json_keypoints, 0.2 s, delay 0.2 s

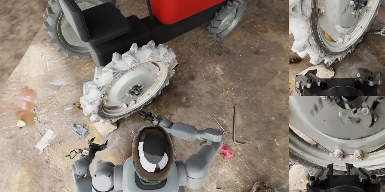R 547 50 284, 60 66 -45, 64 -73 -23, 29. L 291 335 380, 77 -22 -60, -25 -97 3, 97. Camera -99 35 1645, 51 -2 -86, -2 -100 1
{"right": {"points": [474.4, -29.1, 337.6, 531.0, 68.3, 289.7, 562.4, 32.3, 278.6]}, "left": {"points": [199.1, 360.7, 452.2, 276.6, 278.2, 381.5, 306.1, 391.0, 378.4]}}

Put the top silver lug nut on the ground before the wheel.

{"right": {"points": [495.9, -50.0, 407.6, 571.7, 45.0, 391.6, 598.8, 7.1, 373.2]}}
